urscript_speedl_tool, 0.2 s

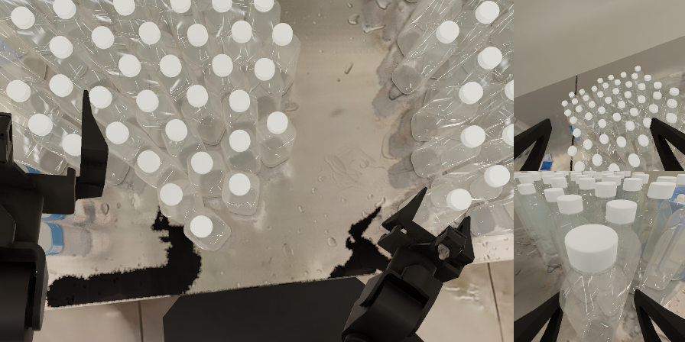R 266 736 67, 55 28 79, 82 1 -57, 69. L -199 416 131, -6 28 96, 95 31 -3, 100. Camera 872, 0 99 16, 100 0 0

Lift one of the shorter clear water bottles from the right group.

speedl(in_tool([-0.003, -0.003, 0.012, 0.02, 0.02, -0.04]), a=5) # right
rq_move(85) # right
speedl(in_tool([-0.051, 0.191, -0.021, -0.27, 0.56, -0.08]), a=5) # left
rq_move(17) # left
